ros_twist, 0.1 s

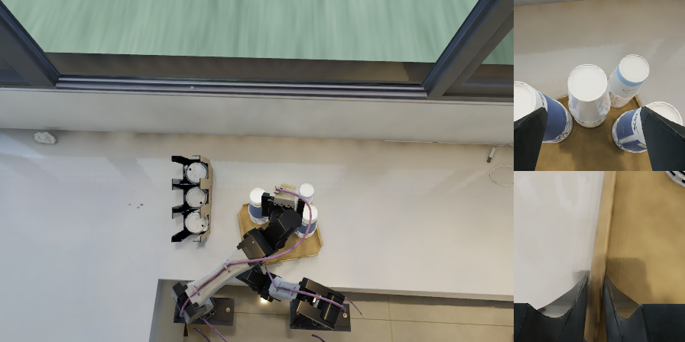R 220 77 25, 81 34 -48, 35 -93 -8, 13. L 336 -58 331, 90 -16 -40, -16 -99 5, 78. Camera 0 -1 1362, 39 3 -92, 4 -100 -2

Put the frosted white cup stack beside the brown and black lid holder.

right_twist: {linear: {x: 0.000, y: 0.000, z: 0.000}, angular: {x: 0.00, y: 0.00, z: 0.00}}
right_gripper: {position: 0.000}
left_twist: {linear: {x: 0.019, y: -0.007, z: -0.166}, angular: {x: 0.05, y: -0.06, z: 0.07}}
left_gripper: {position: 0.078}
